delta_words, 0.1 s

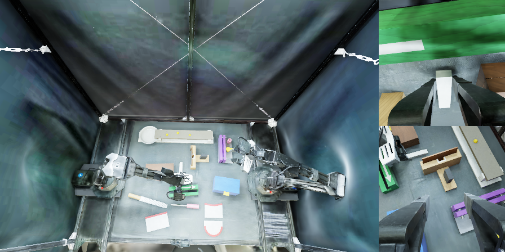R 224 939 303, -70 66 27, 35 -2 94, 39. L -34 1219 261, 3 96 29, -100 3 2, 17. Camera 1239, 1 90 44, 100 -2 0

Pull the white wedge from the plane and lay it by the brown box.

R left 1 tipaway 0 close 39 L left 8 down 10 near 2 tipleft 2 open 23
